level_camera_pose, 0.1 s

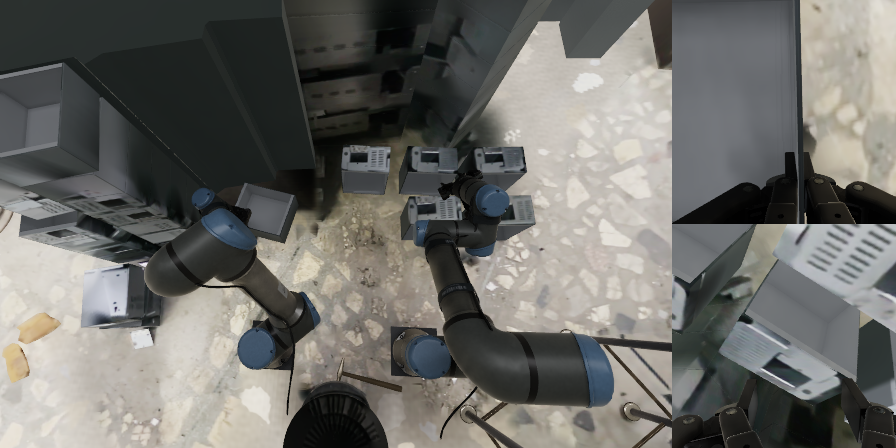R 353 1023 475, -4 82 57, -86 27 -44, 59. L -432 1284 390, 20 98 -6, -28 -1 -96, 5. Camera 1376, -4 95 30, 100 4 0
R588756369496582557414527456059 L392821347520598494472499404005

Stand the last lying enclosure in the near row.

R588756369496582557414527456058 L394810347514599498468503405000
